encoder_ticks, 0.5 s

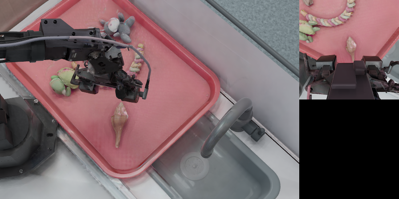R joints -27 -23 42 1 67 -61, 178 -87 123, 7 -2 -100, 56 -83 5, 42. Camera 17 -371 787, 28 31 -91, 75 -67 0
1743,1787,2522,2055,2806,1349,42

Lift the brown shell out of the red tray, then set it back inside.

1730,1909,2569,2056,2673,1231,42
